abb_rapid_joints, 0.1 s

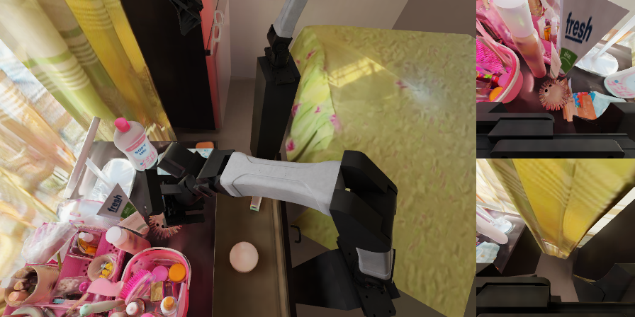R joints 0 73 72 -42 0 0, 335 -382 229, 73 1 -69, 1 -100 0, 74. L joints -35 117 90 -31 -22 -35, 419 140 70, 61 2 -79, 10 -99 5, 74. Camera 323 366 714, -10 -46 -88, -98 21 0
T_ROB_R: MoveAbsJ [0.3,72.7,71.9,-42.4,-0.4,-0.3], vmax, fine, tool0;
T_ROB_R: g_MoveTo 74.0;
T_ROB_L: MoveAbsJ [-34.9,117.5,90.0,-30.7,-21.7,-35.5], vmax, fine, tool0;
T_ROB_L: g_MoveTo 74.0;

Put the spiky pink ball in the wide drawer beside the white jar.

T_ROB_L: MoveAbsJ [-34.2,120.5,91.6,-28.6,-23.6,-34.6], vmax, fine, tool0;
